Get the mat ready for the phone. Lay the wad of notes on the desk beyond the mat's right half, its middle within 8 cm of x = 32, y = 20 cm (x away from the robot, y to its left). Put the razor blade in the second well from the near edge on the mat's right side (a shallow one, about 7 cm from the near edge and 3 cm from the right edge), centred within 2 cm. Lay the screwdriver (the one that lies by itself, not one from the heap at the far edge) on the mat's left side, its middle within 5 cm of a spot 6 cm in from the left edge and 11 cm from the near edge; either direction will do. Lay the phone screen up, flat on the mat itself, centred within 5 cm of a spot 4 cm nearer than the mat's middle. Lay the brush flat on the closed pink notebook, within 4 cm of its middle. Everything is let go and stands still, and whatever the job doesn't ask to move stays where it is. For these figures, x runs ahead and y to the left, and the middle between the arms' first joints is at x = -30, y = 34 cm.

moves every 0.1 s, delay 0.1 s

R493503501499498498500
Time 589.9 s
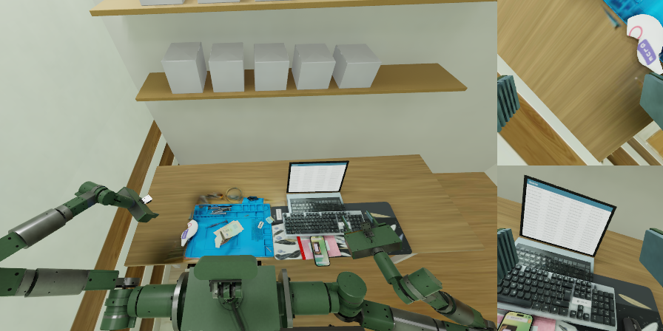C552 R598693338499536593595471512086e669702248 L379717360502594533570522432086e342613269

R487505501498496497500 L501502498
R471513503494491493500e492458480 L501502498
R457519505491487490500 L501502499
R449523505490484488500 L501502499
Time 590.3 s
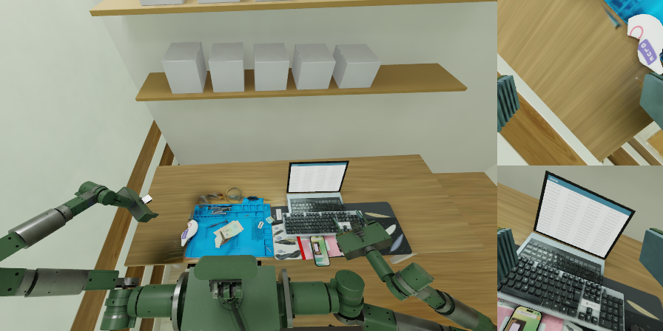C552 R584698339488543590589465528086e665684243 L379717360502594533570522432086e342613269

R445528506488483487500 L500502499
R442529507488482487500 L500501499
R442529507488482486500
R443528506489482486500
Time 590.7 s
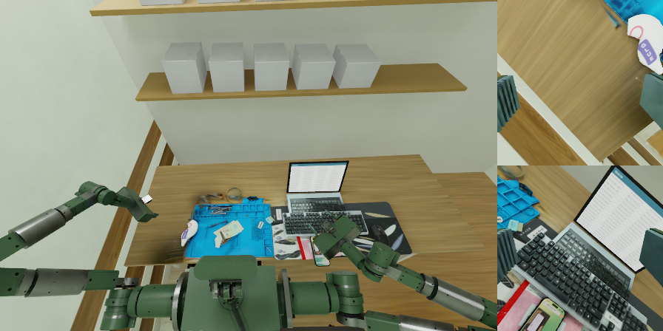C552 R559709341475559577570456557086e647643249 L379717360502594533570522432086e342613269

R443528506489481486500
R442530506488481485500
R440529506489481486500e425456575
R441529506489481486500e431474576
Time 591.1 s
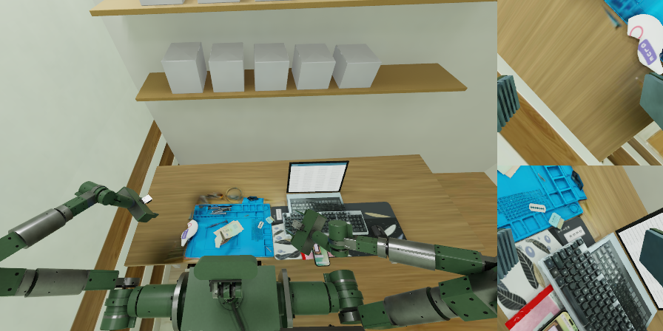C552 R534720343470575558541455579086e619616278 L379717360502594533570522432086e342613269

R440528506489481486500
R440527506489482487500
R440527506489482487500
R440529505489482487500
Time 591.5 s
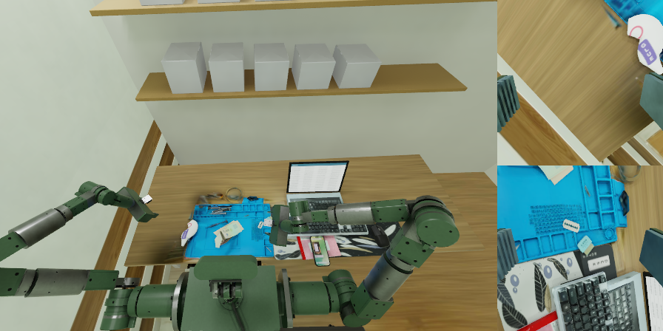C552 R509730346473589538507463593086e592615309 L379717360502594533570522432086e342613269

R440527505489482488500
R440529504488482487500
R442529503489482486500
R440528504491484489500
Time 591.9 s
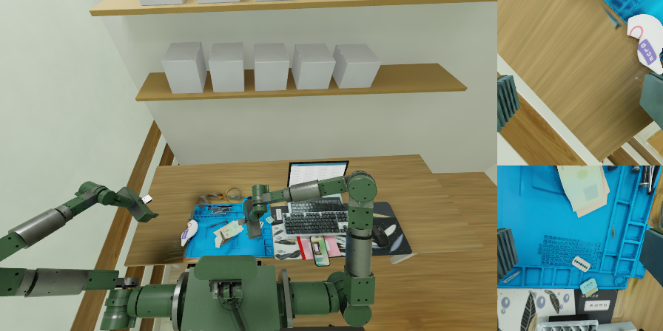C552 R484742350484597517474479594086e567629335 L379717360502594533570522432086e342613269

R440528504492487491500
R451531501491485490500
R460533499490483488500
R477527498494491493500
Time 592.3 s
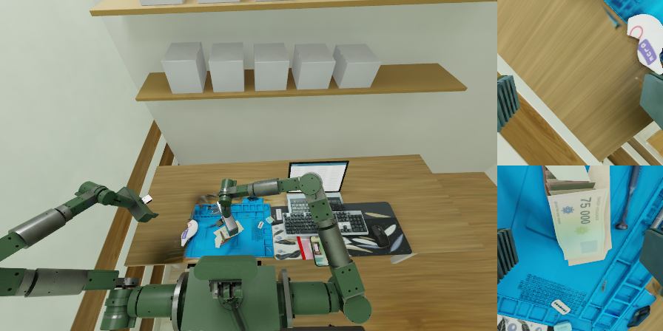C552 R462754352498600503451497587086e544647346 L379717360502594533570522432086e342613269

R492520498e492523511
R499511498e501514508
R500504499
hold
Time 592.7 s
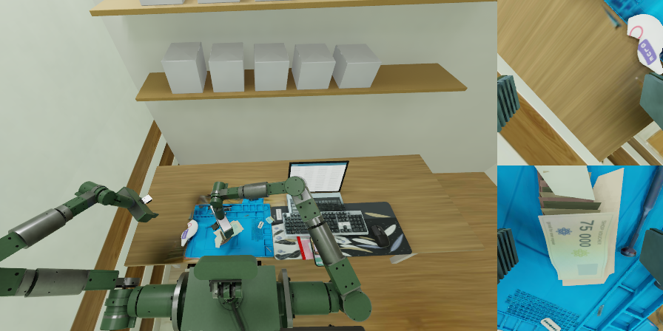C552 R461760351500600501449499586086e538656349 L379717360502594533570522432086e342613269

hold
R499506497500499500500
R498513496499498500500
R498523497
R499530498
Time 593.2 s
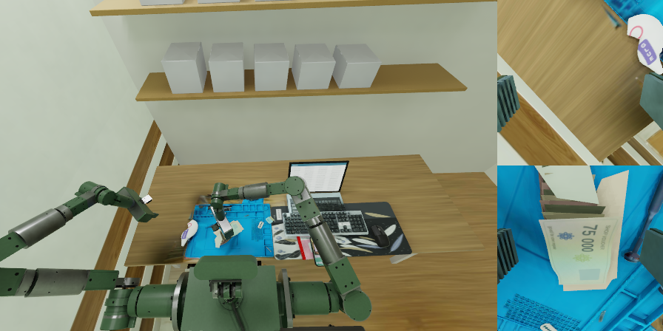C552 R461765350499600500448500585086e537659351 L379717360502594533570522432086e342613269

R500524499e499522510
R500515499e502520510
R499507499500500500460
R499502498500500500460
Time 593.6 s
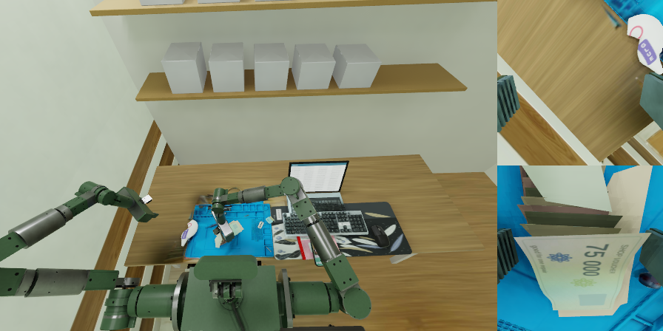C552 R461772350500600500448500585070e536665353 L379717360502594533570522432086e342613269

R499500499500500500460
R500500500500500500460
R500500499500500500460
R499500499500500500460
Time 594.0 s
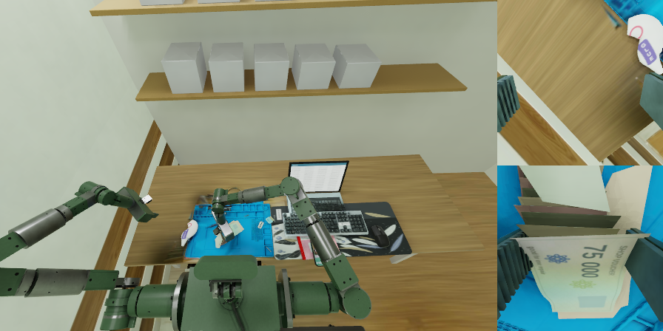C552 R461772349500600500448500585061e536665353 L379717360502594533570522432086e342613269

R499494500
R500489500
R500479500
R500470500e508491499
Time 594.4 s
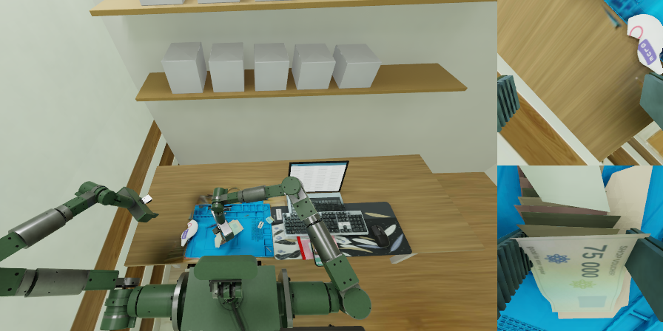C552 R460768349500600500448500585061e537664353 L379717360502594533570522432086e342613269

R500476500e507496501
R500484501
R500492500
R500498500
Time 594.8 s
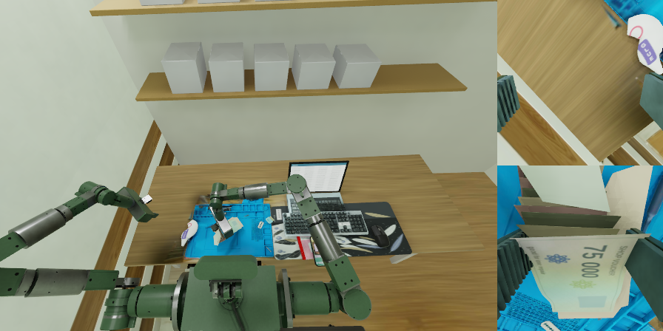C552 R460760349500600500448500585061e539661353 L379717360502594533570522432086e342613269

hold
hold
R505500507
R510500514500501500490
R522499530500504500490
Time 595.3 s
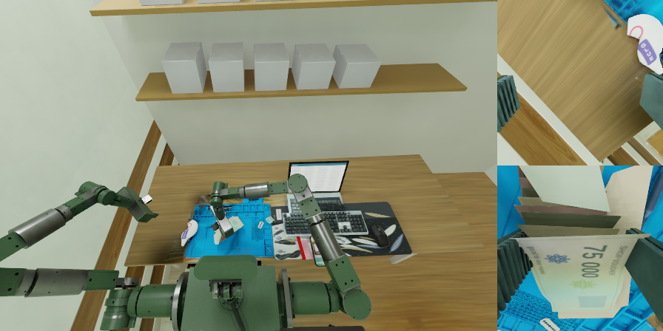C552 R462760352499600500448500585061e543661354 L379717360502594533570522432086e342613269

R532500544500506500490
R538500552500507500490
R540500554500507500490
R541500556500508500490
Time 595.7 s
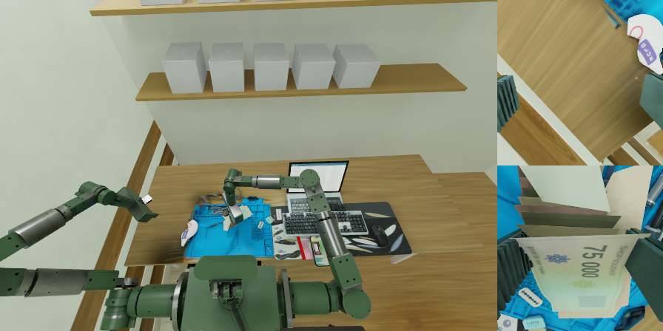C552 R477759373499600500456499590061e555663358 L379717360502594533570522432086e342613269

R541500555500508500490
R540501555500507500490
R540501555500507500490
R540500554500507500490
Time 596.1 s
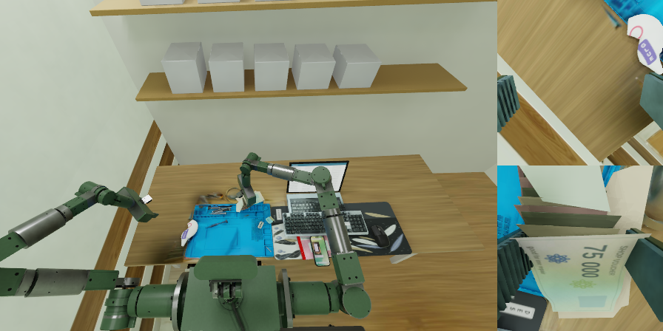C552 R494759398499600501466499594061e566667362 L379717360502594533570522432086e342613269

R542501555500508500490
R539509552500508500490
R537515551500508500490
R523524530499504500490
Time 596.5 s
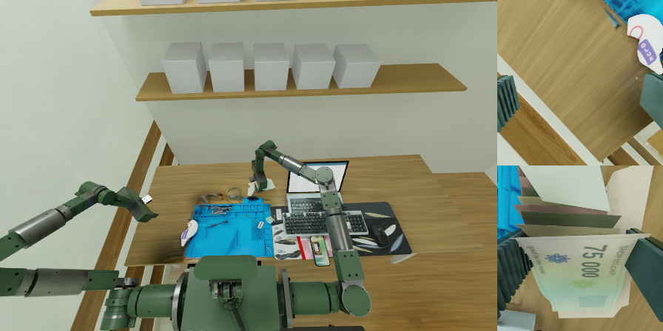C552 R510762421499600501476499597061e570674364 L379717360502594533570522432086e342613269

R509529511
R502523503
R500515500
R500507500500500500526
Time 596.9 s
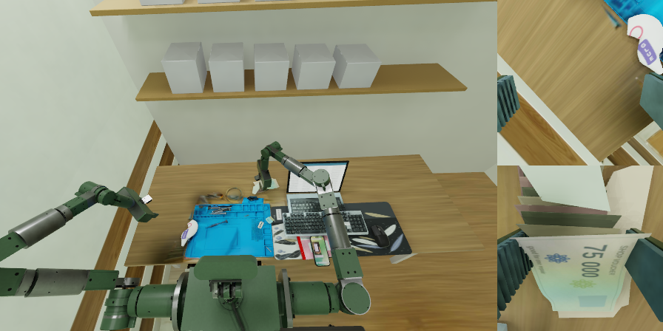C552 R514771425499600500478500598061e571681366 L379717360502594533570522432086e342613269

R500502500500500500526
R500500500500500500518
hold
hold
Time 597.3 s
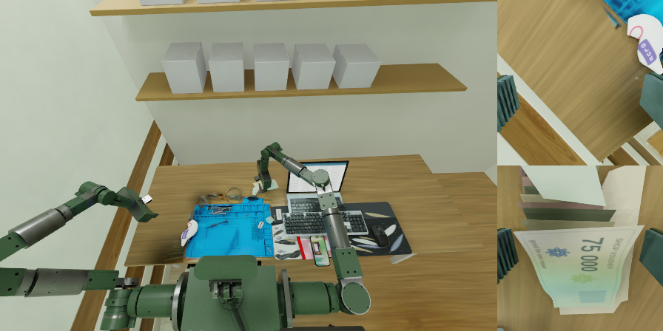C552 R514772424499600500478500598086e571681366 L379717360502594533570522432086e342613269

hold
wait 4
R500491500500497500500 L507504500499501500460
R500482500500494500500 L513508501498503501460
R498472485500485500500 L528518501496506502460e533487526
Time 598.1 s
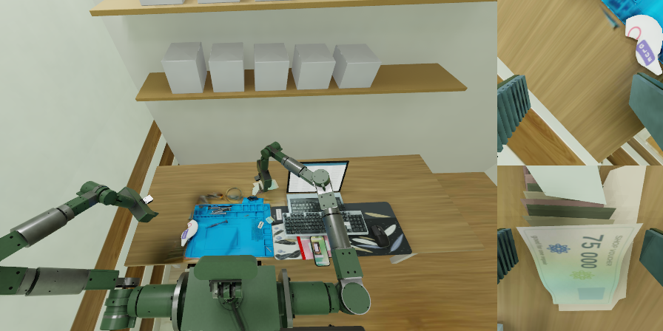C552 R514770424500600500475500597086e571680366 L380718360503595532569521431061e344612272

R497465470500477500500 L541527502494509502477e547484538
R497479452501477500460 L548533502493510503489
R495496436501479500460 L551535502493511503500
R496500434500479500461 L554537501492512503500
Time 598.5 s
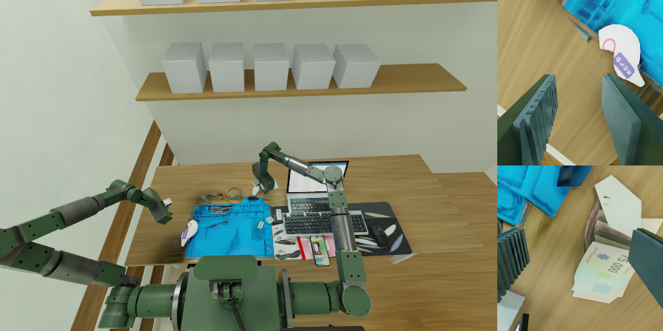C552 R511760407500600500445500584060e578669363 L399730362503597523558517421031e361609288

R494502431500477500480 L553536502492511503500e557506551
R494504432500479500492 L554538501492511503500e561511548
R494505434500483500500 L553537502493511503500
R495515443500482500500e497490496 L552538502493510503500
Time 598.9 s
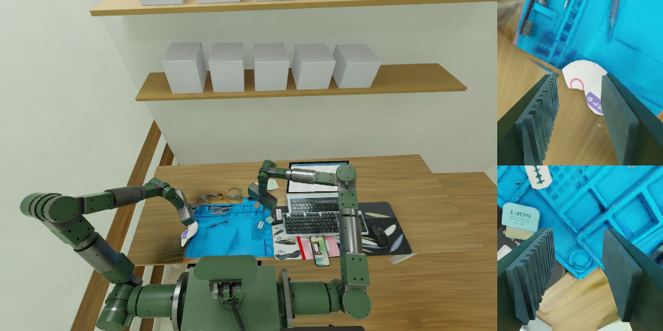C552 R509763374500600500420500560032e585662360 L425747363503599511542509409030e385614312

R496524455500481500500e492499501 L552538502494509502500
R499524477500489500500 L542539501494509502500
R500521494 L530540500494509503500e539530532
R500512499 L516531500497505502500e526521520
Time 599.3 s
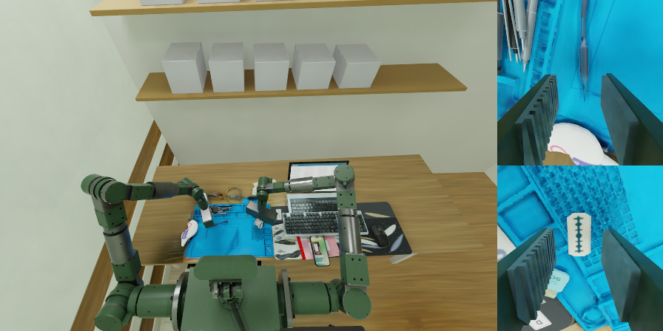C552 R508771363499600500411499546032e583662360 L444763364500600502528502404030e400624328

R500504500 L504523498
L499511499
L500502500
hold
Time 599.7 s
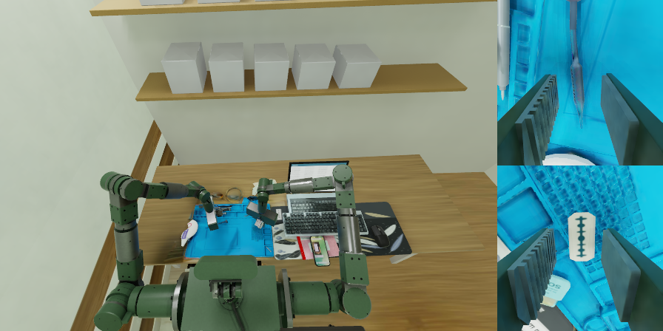C552 R508773363499600500411500546032e583664360 L445769364500600501527501404030e406629333

hold
R499506501 L499509500500498500500
R498512502 L497518501500497500500
R499513501 L498519500
R500513500 L500518499
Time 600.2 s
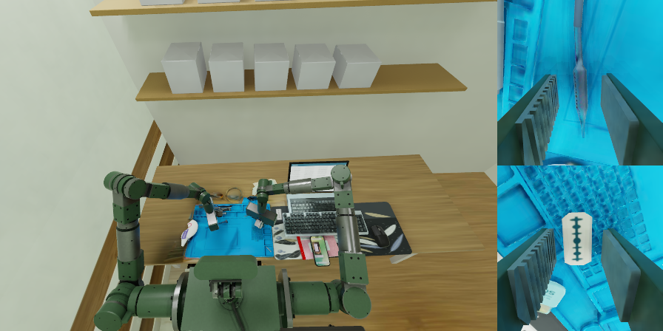C552 R508776363499600500411499546032e583665361 L445774364500600501530501404030e407631335

R500508500 L500510500
R500503500 L500504500
R500501500500500500468 L500502500500500500471
R500501500500500500468 L500501500500500500471
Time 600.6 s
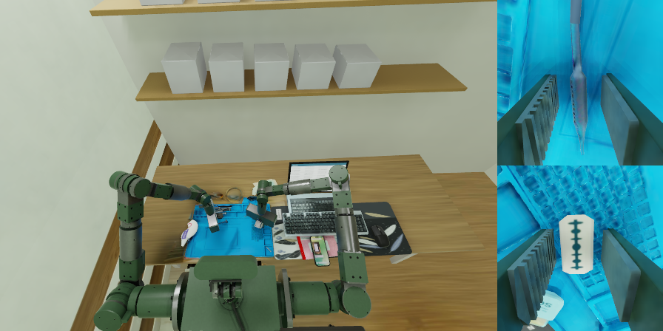C552 R509778363500600500412500547020e582667362 L445777364500600501530501404014e409633337

R498500500500500501481 L500500500500500500487
R499498500500500500481 L500500500500500500492
R499499500500500500481 L500500500500500500492
L500500500500500500492
R500490500 L500490500
R500480500 L500481500
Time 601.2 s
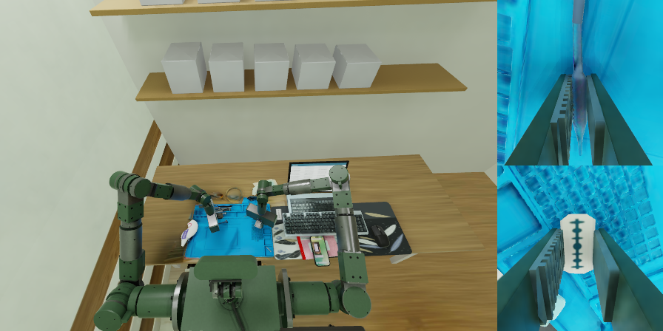C552 R508777363500600500411500546020e582666361 L444777364499600500530501405010e408633336

R500477501 L499478500
R500477501 L500478500
R500486500 L500487501
R500497500 L500497501e503497495
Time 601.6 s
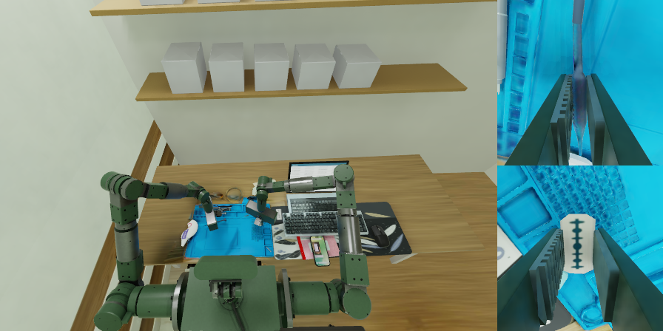C552 R507768364499600500411499546020e583662359 L444768364499600501530501405010e406629333

L500499500e504498497
hold
hold
hold
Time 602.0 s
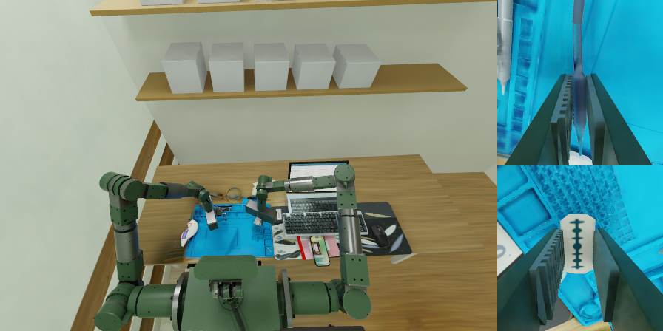C552 R507768363499600500411499546020e583661359 L445768364499600500529501404010e406628331

R502500496500505500490 L498500497500494500492
R503500492500511500490 L494500494500488500492
R506501483500523500490 L487500487500476500492
R509502475500533500490 L481501481500464500492
R511502469500538500490 L477501477500459500492e519485473
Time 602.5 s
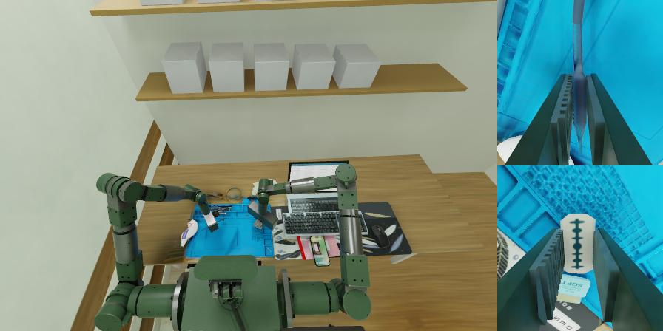C552 R509768358499600500427500568020e584658357 L440768359500600500556500417010e408625328

R513501466500543500490 L474500475500456500492e520485471
R512504469500541500490 L476503476500455500492
R510507473501539500490 L480507481501457500492
R506512483500524499490e485487494 L487513488501474500492
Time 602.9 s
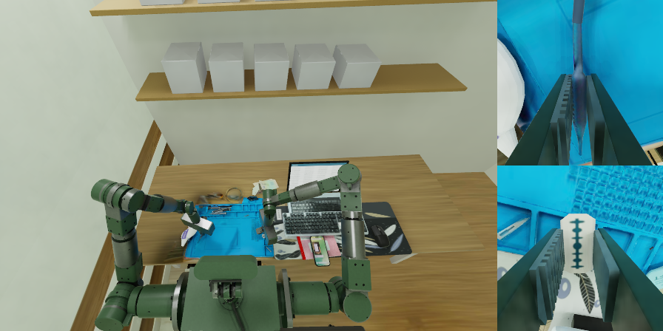C552 R515770342499600500491500600020e582649353 L429770348500600499597500477010e416621319

R503516492500509499490 L492518494500489501492
R501514497500503500490 L497516497500497500492e511511510
R500511499 L500513499e511509507
R500506500500500500514 L500507500500499500518
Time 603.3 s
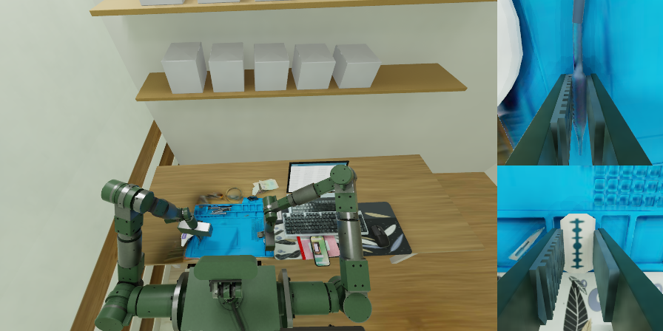C552 R516776340499600500499500600020e578647352 L428776347500600501599500486010e420623320

R500502500500500500509 L499502499499499500518
L499500500500500500509
hold
hold
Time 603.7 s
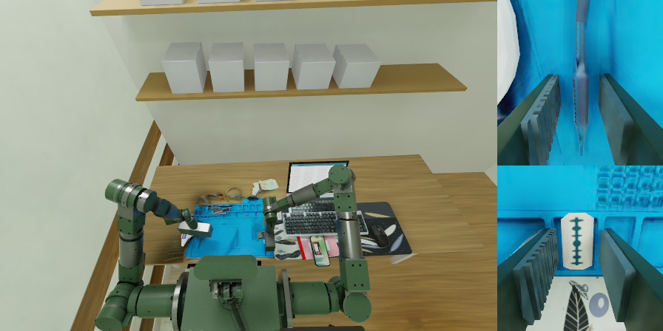C552 R516777340500600500499500600029e577648353 L427777347500600500599500486027e421624320

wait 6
R500492500500496500500 L500492500
R500484500500492500500 L500485500
R508469498500479500500 L496470510e517488466
R516456497500468500500 L492458519e520486459
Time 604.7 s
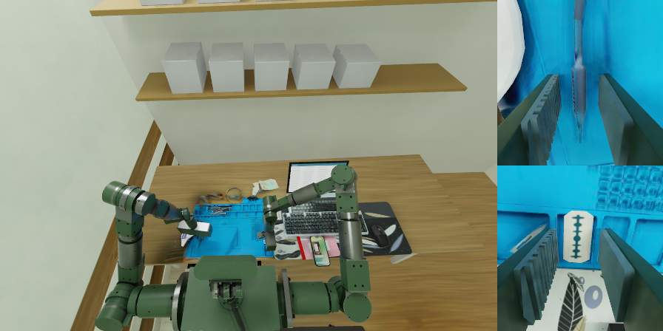C552 R518770340500600500480500598028e584646350 L426771347500600499599500486027e423622315

R536466494500465501540 L484460534
R554480490500463501540 L478467546
R561487489500465500540 L477472548
R562491488501467500521 L479476543
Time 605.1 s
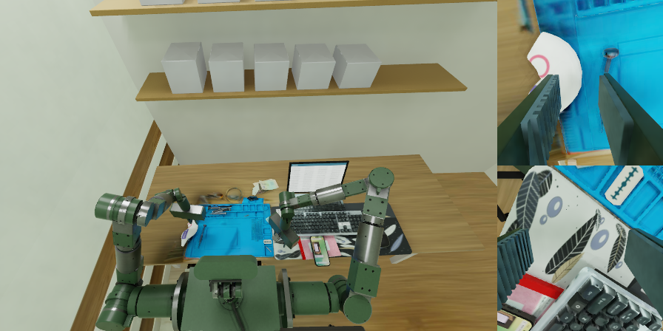C552 R538759336500600499431501572080e610646341 L418755365500600501599500486027e425619309

R563493487500468501506 L485484530
R562493488500469501500 L491491518
R561495487500471500500e570520441 L496496507e506504503
R562496488500475501500e567526431 Le508503500
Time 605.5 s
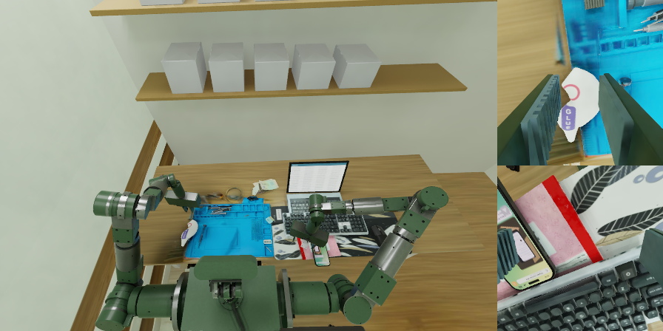C552 R564756330500600500404500529085e639653323 L413749374500600501599500486027e423620313

R548504491500475501500
R535513492500475501500
R517517495500486500500
R504517499
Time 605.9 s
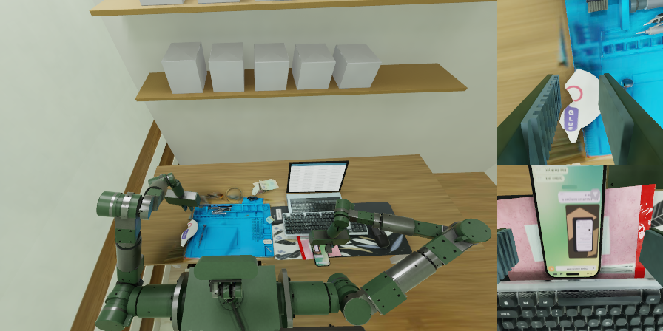C552 R580761327499600500400499498085e656662306 L413750374500600501599500487027e424620313

R500509500
R500502499
hold
hold
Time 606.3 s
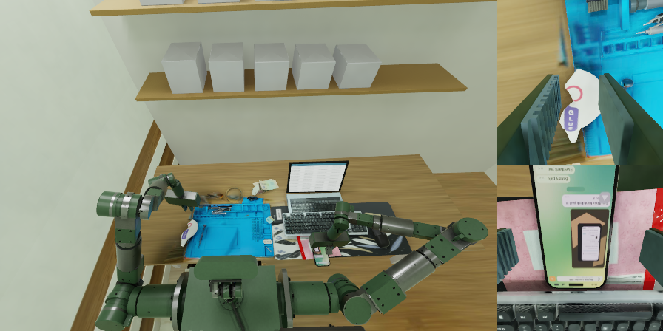C552 R580763327499600500400499497085e657664307 L413750374500600501599500487027e424620313

hold
R502505501
R504511501
R503519500
R501526499
R500520499
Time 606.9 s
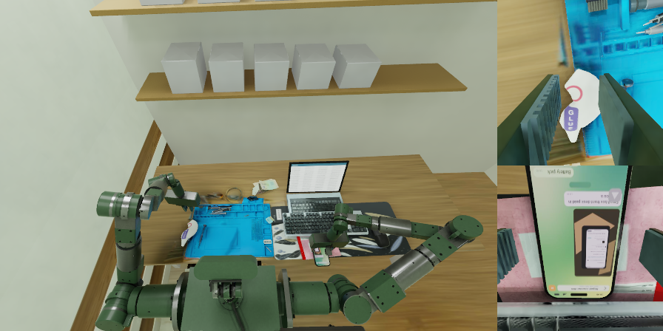C552 R581769328499600500400499497085e657666308 L413750374500600501599500487027e424620313

R500513499
R500507500
R500504499
R500501500500501500460
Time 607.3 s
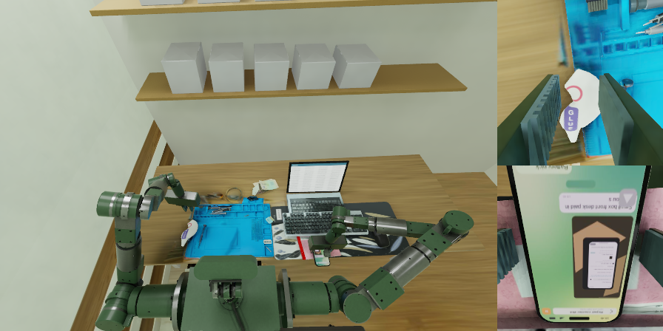C552 R581774327499600500400499497085e656667311 L413750374500600501599500487027e424620313

R500500500500501500460e498495500
R500500500500500500460e498495500
R500500500500499500460
R500500500500500500460
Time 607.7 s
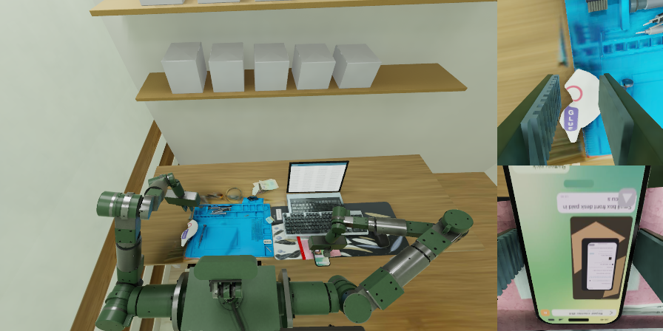C552 R581774327499600500400499498073e656667311 L413750374500600501599500487027e424620313

R500495499
R500489499
R500479498
R500470496
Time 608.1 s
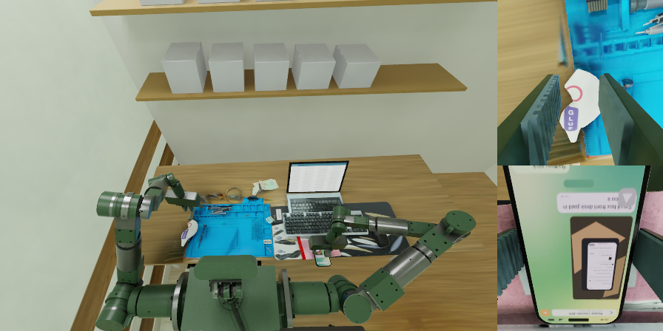C552 R581770326500600499400500498073e656665309 L413750374500600501599500487027e424620313

R500476497
R500484499
R500492500
hold
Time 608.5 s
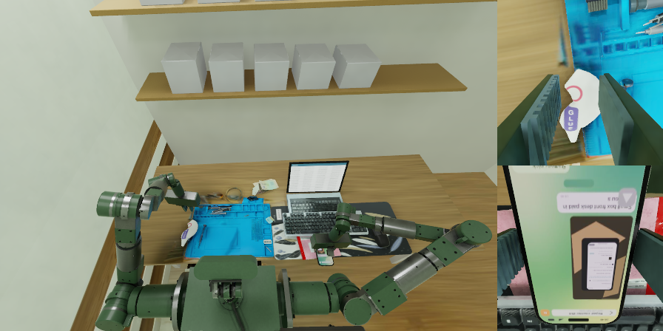C552 R581762325500600500400500498073e657663305 L413750374500600501599500487027e424620313

hold
hold
R491500500
R483501500
R464501501
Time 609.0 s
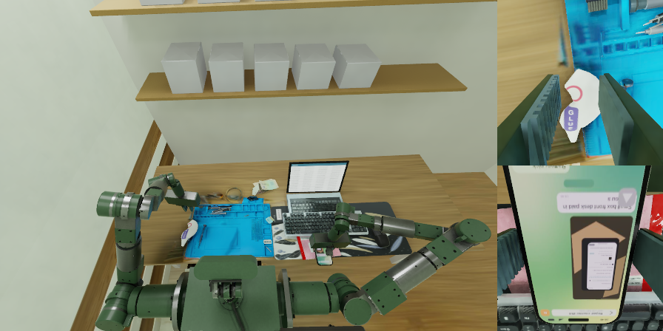C552 R579762326500600500400500499073e654661308 L413750374500600501599500487027e424620313

R448501502
R439502503
R435503503
R434503506e417481550
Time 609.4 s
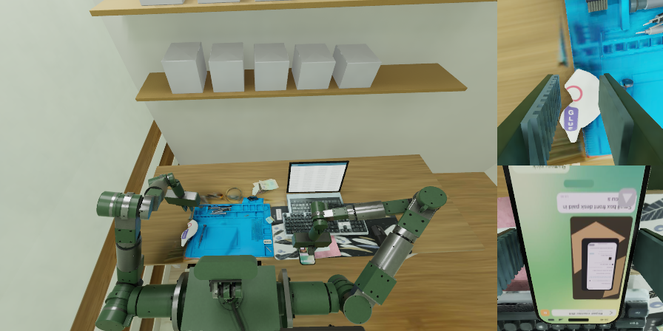C552 R553762327500600500400500499073e627652334 L413750374500600501599500487027e424620313

R433502508e417486540
R434502509
R435503511
R436503513
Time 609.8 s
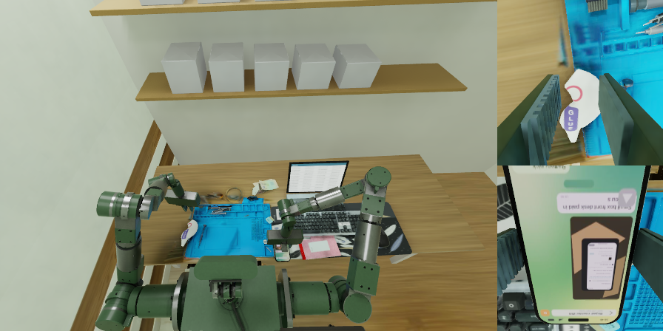C552 R524763332499600500400499498073e595649349 L413750374500600501599500487027e424620313

R436503515
R436503517
R437502518
R437503518
